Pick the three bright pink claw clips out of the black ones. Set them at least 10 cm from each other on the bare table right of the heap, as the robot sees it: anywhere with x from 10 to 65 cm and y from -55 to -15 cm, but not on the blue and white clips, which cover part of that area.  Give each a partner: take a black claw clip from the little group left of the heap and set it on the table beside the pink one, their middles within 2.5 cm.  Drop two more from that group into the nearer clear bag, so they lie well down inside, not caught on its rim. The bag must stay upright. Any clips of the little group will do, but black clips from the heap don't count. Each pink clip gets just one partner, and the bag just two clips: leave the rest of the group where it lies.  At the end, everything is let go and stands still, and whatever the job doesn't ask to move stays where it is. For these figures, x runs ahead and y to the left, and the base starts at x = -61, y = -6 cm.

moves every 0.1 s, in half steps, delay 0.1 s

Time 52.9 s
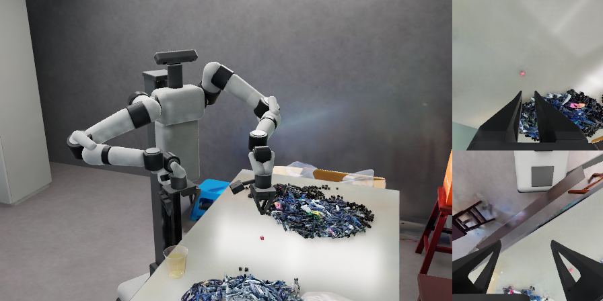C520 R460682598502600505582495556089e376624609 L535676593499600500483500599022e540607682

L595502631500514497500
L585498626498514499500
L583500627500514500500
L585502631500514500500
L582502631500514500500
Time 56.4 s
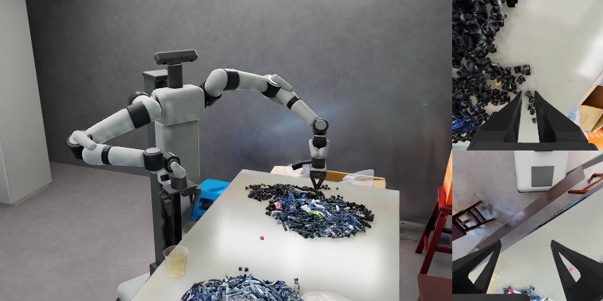C520 R460682598502600505582495557089e376624609 L594699683500600499517501599022e546597728

L496502502500502500495
L498500503501500498491
L498502503502500501492
L496500502502502501493
L496502502502502501495
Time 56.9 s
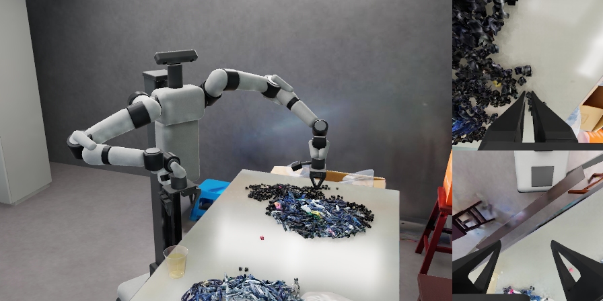C520 R460682598502600505582495557089e376624609 L595699683501600499517501599010e546598728

L498500503502500501495
L499500502500500500495
L497500500500500500506
hold
hold
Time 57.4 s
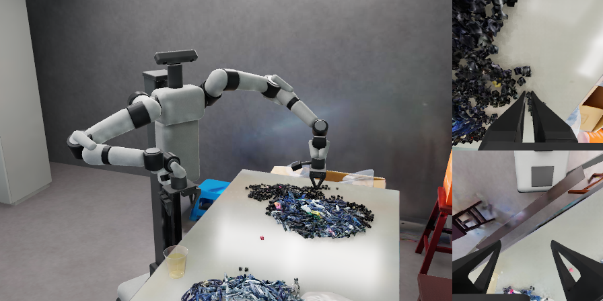C520 R460682598502600505582495557089e376624609 L595699683501600499517501599010e545597728

hold
L498486499
L500472500
L503440500500496500500
L506412499
L490396467500496497500
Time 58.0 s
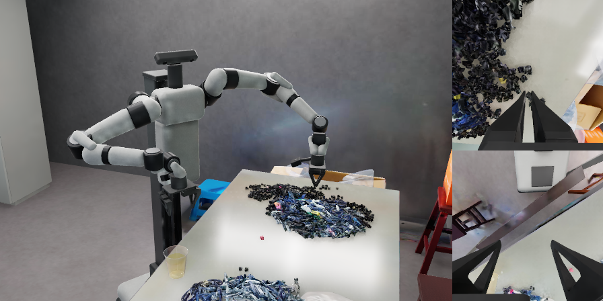C520 R460682598502600505582495557089e376624609 L593690683500600499516501599010e544593730

L473394440
L452432401500496497500
L443468382498494499500
L432496374
L426500372499498502500
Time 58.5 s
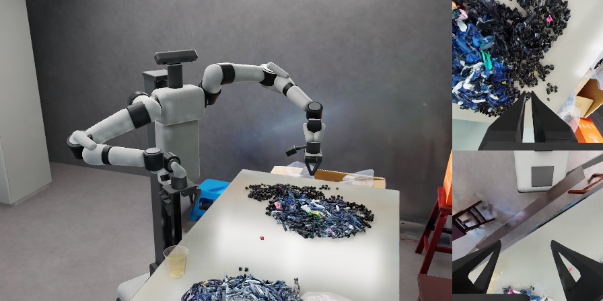C520 R461682598502600505582495557089e376624609 L584676664501600500511500599010e543586730

L430496370
L430494370498498499500
L427498370500496500500
L425496371
L424494368499498502500e508552419
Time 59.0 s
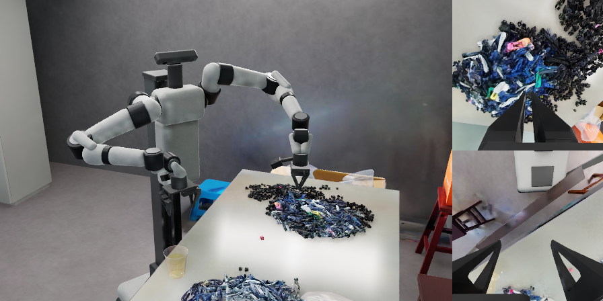C520 R461682598502600505582495557089e376624609 L564677631501600500508499600010e546595713

L427494368e503556410
L430496370497496500500
L427504375502496501500
L431502378500496500500
L433496380497496500500
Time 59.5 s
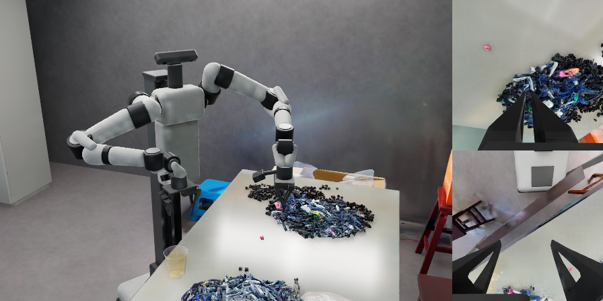C520 R461682598502600505582495557089e376624609 L547677600501600500505500600010e544606690

L443516400
L452534414499496502500e453522412
L466558445502494501500e459524434
L478568466
L490564483499496502500
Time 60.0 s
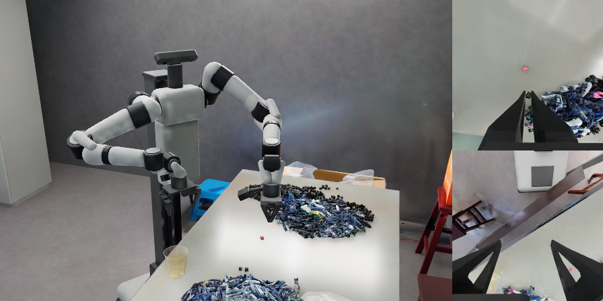C520 R461682598502600505582495557089e376624609 L536686581501600500503500600010e535613672

L496560495
L501546498499496502500
L502532497
L493520492
L490512493
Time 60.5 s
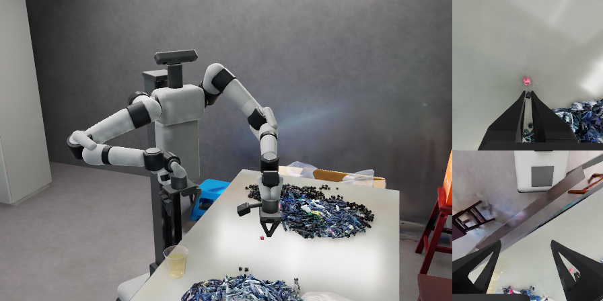C520 R461682598502600505582495557089e376624609 L536697582500600501500499600010e532618669

L491508496
L491504498
L494502498
L494502498
L498502499498498499521
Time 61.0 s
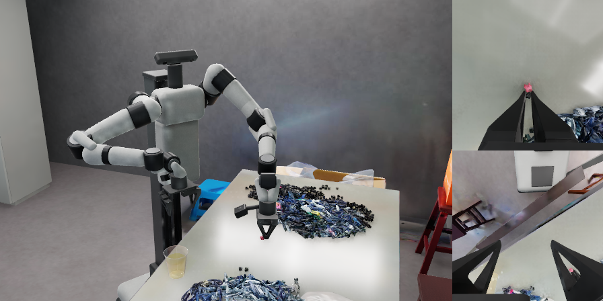C520 R461682598502600505582495557089e376624609 L534698581500600501500499600010e532619669

L498500499498498499521
L498500499500498500514
hold
L504500501
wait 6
L500488500500498503495
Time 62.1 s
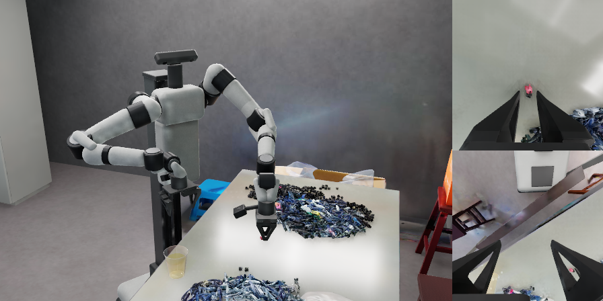C520 R461682598502600505582495557089e376624609 L534698581500600500500500600030e532618669

L500474500502496507495
L498440499503492512495
L503412500503492512500
L513396530502492514500
L520398563502490514500
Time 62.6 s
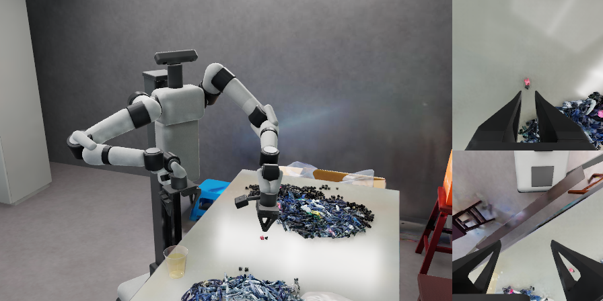C520 R461682598502600505582495557089e376624609 L532684583489599502495497600024e536613674

L538440609506488515500e556438599
L548476633508488513500e549442612
L548498643508488513500
L543498640506488515500
L538500636505490516500
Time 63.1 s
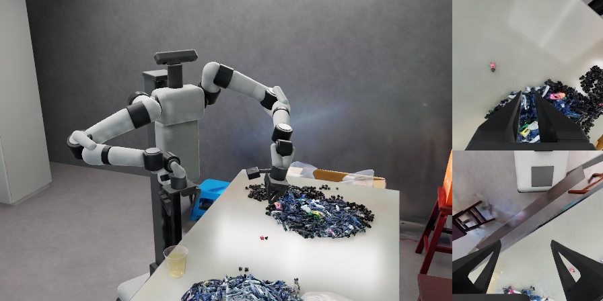C520 R460682598502600505582495556089e376624609 L540676612475597506485490598024e545601698

L536502639505490516500
L535502641505488516500
L533500640505490516500
L531500638505490516500
L531500638507490518500
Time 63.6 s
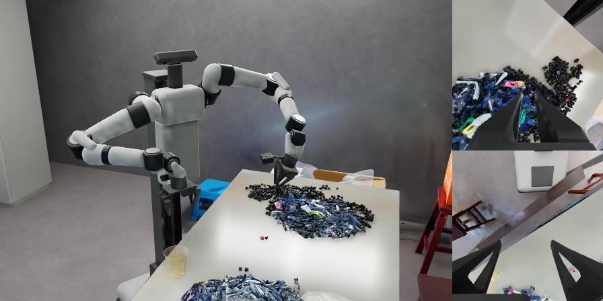C520 R460682598502600505582495556089e376624609 L549676646461592508479483596024e545592722

L528502636507490518500
L529504632505490516500
L527522615506490515500
L520538597506490515500
L504552555504496511500
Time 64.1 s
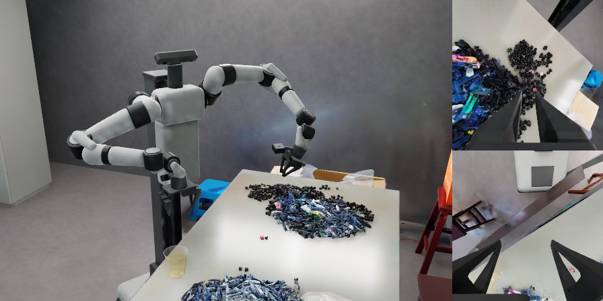C520 R460682598502600505582495557089e376624609 L556678673450586507473477594024e541587734

L495558526501500506500
L492544504
L494530498
L497512498
L498504496
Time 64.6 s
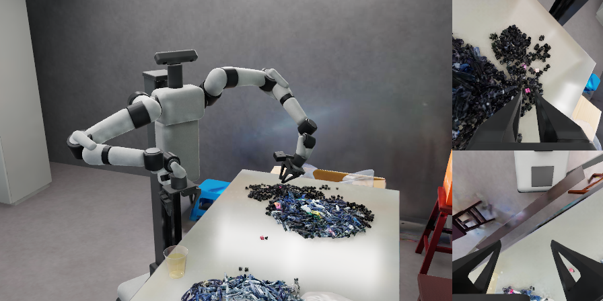C520 R461682598502600505582495557089e376624609 L556689679446584508473474592024e543591733

L498500496
L498500496
L498500496
L498500496
hold
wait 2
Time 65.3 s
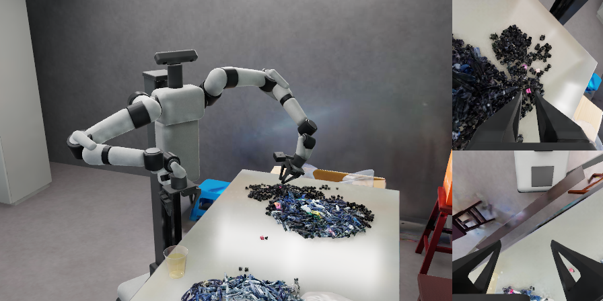C520 R461682598502600505582495557089e376624609 L556689679446584508473475593024e543592733

hold
L494510501500500500495
L489522504500500500495
L488524506502500501493
L491522508
L498512503
L501506506
